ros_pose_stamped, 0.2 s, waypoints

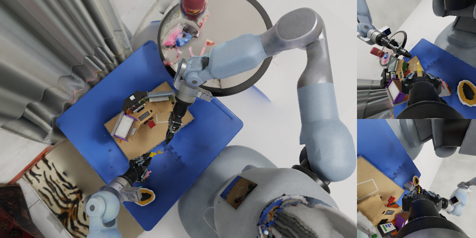R 354 18 214, -28 80 -53, -47 37 80, 20. L 366 105 190, 8 -68 -73, -70 48 -53, 19. Camera 267 52 1304, 10 -11 -99, -73 -69 0
right_pose: {position: {x: 0.3541, y: 0.0179, z: 0.2140}, orientation: {x: 0.285, y: -0.828, z: -0.484, w: 0.000}}
right_gripper: {position: 0.0197}
left_pose: {position: {x: 0.3658, y: 0.1051, z: 0.1899}, orientation: {x: 0.366, y: -0.854, z: 0.355, w: 0.105}}
left_gripper: {position: 0.0194}

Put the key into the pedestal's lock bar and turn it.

right_pose: {position: {x: 0.3549, y: 0.0157, z: 0.2160}, orientation: {x: 0.280, y: -0.827, z: -0.487, w: 0.008}}
right_gripper: {position: 0.0192}
left_pose: {position: {x: 0.3620, y: 0.0974, z: 0.1910}, orientation: {x: 0.356, y: -0.855, z: 0.362, w: 0.104}}
left_gripper: {position: 0.0000}
